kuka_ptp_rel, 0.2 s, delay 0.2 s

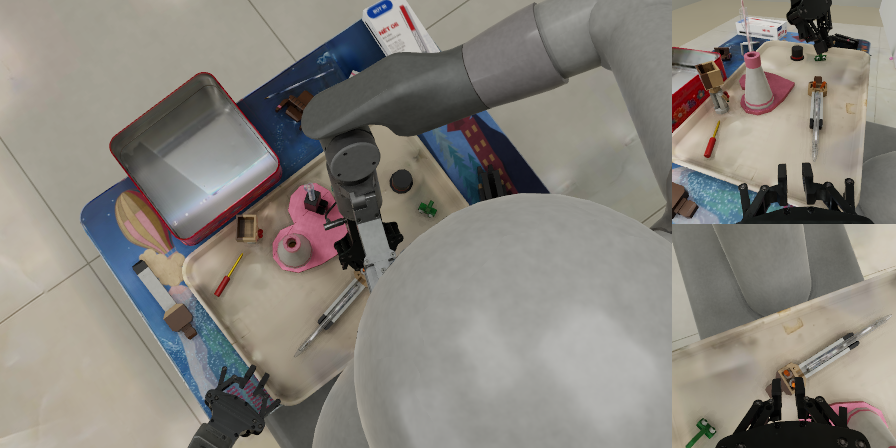R joints 51 24 -103 -82 -9 -17 64, 178 -42 95, -48 14 -87, 28 96 0, 12. L joints 25 32 17 -57 -12 -51 -50, 149 181 64, 38 -86 -34, -92 -40 0, 15. Camera 107 74 1241, 13 -9 -99, -59 -81 0

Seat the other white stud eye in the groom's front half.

R: PTP_REL {A1 0.06, A2 0.02, A3 -0.11, A4 -0.14, A5 0.09, A6 0.10, A7 -0.09}
R: GRIP(11.5)
L: GRIP(14.0)
